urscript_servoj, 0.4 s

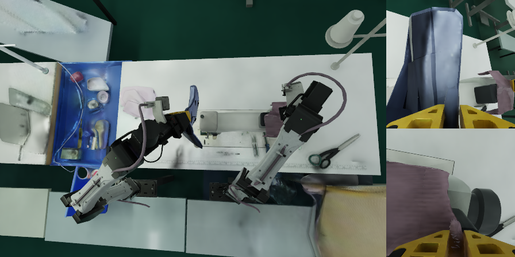R joints -33 104 124 -91 0 -45, 312 -434 294, 27 -16 -95, 17 -96 21, 8. L joints -48 82 96 -44 -4 -54, 287 -70 388, 64 -59 -50, -14 -72 68, 9. Camera 137 -209 1151, 13 15 -98, 3 -99 -14
servoj([-0.5839, 1.8236, 2.1587, -1.5907, -0.0073, -0.7815]) # right
rq_move(232) # right
servoj([-0.8402, 1.4321, 1.6773, -0.7724, -0.0680, -0.9425]) # left
rq_move(231) # left

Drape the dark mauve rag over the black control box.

servoj([-0.6006, 1.8337, 2.1747, -1.6040, -0.0136, -0.7822]) # right
rq_move(255) # right
servoj([-0.9653, 1.5727, 1.8079, -0.7089, -0.1849, -1.0404]) # left
rq_move(255) # left
